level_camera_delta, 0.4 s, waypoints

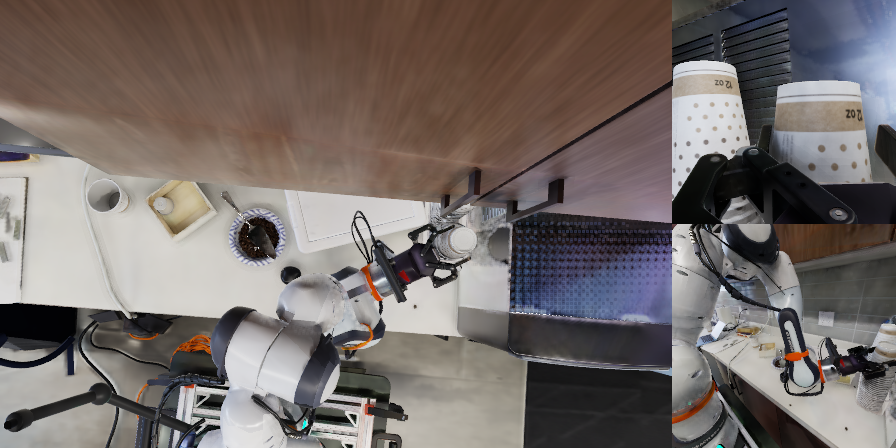R 295 1293 107, 83 -40 40, 45 6 -89, 74. Camera 1560, 1 99 11, 100 -1 0

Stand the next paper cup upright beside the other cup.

R506519508498501500499
